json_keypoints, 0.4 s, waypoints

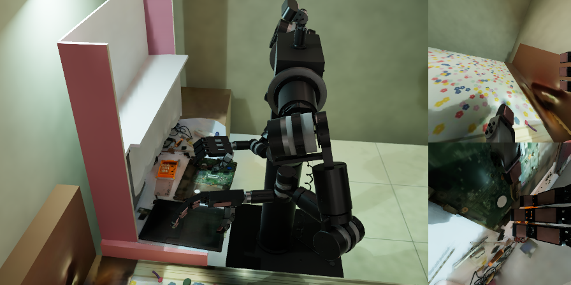R 414 -145 36, 30 81 -50, 95 -26 16, 31, tips -23 90 165, -25 141 168, -40 141 126, -37 161 101. L 274 492 222, 54 2 -84, -54 -76 -36, 122, tips -34 -91 164, 70 -223 214, 66 -250 188, 62 -267 155. Camera 117 1550 1361, 12 -82 -56, -99 -14 0
{"right": {"points": [377.7, -242.9, 96.3, 389.7, -138.9, 32.3, 438.6, -152.0, 40.7], "thumb": [-23.0, 90.4, 165.1], "index": [-25.3, 140.8, 167.9], "middle": [-40.3, 140.8, 125.8], "ring": [-36.8, 160.7, 100.8]}, "left": {"points": [209.6, 490.2, 323.6, 235.9, 438.3, 196.9, 312.3, 546.5, 248.0], "thumb": [-34.3, -91.0, 164.0], "index": [69.7, -223.3, 214.3], "middle": [65.6, -250.0, 188.5], "ring": [62.2, -267.3, 155.2]}}

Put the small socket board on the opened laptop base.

{"right": {"points": [382.3, -235.8, 95.8, 394.8, -132.0, 31.8, 442.6, -144.8, 40.1], "thumb": [-23.7, 90.6, 164.2], "index": [-25.2, 141.4, 168.4], "middle": [-40.3, 140.8, 125.7], "ring": [-36.9, 160.6, 100.7]}, "left": {"thumb": [-34.2, -91.0, 164.0], "middle": [65.2, -249.9, 188.5], "ring": [61.9, -267.2, 155.2]}}
